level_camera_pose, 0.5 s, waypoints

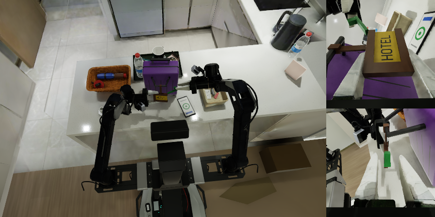R 70 836 566, -97 25 6, 15 39 91, 29. L -54 921 550, 100 -1 3, 2 92 -40, 58. Camera 1065, -2 89 46, 100 2 0
R518709391403525506515539591029 L487730387600499503502592460058

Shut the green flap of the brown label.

R514710391403525506515539591030 L487730387600499503502592460017
